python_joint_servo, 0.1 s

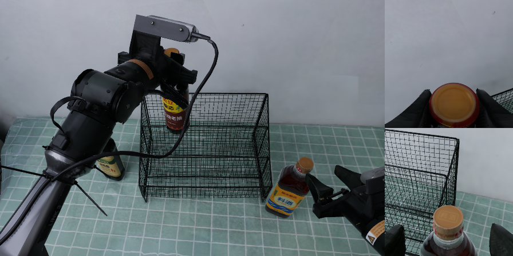R joints 22 45 -36 -20 17 20, 275 -198 295, 87 29 -39, 31 -95 0, 62. L joints -24 90 -105 4 42 -6, 439 117 449, 87 -28 -40, -32 -95 -2, 29. Camera 4 59 794, 61 3 -79, 4 -100 0
right.servo_j([0.376, 0.781, -0.625, -0.349, 0.297, 0.353])
right.gripper.move(0.062)
left.servo_j([-0.423, 1.570, -1.841, 0.078, 0.734, -0.107])
left.gripper.move(0.029)

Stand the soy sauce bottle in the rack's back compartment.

right.gripper.move(0.063)
left.servo_j([-0.455, 1.686, -2.008, 0.024, 0.751, -0.056])
left.gripper.move(0.000)
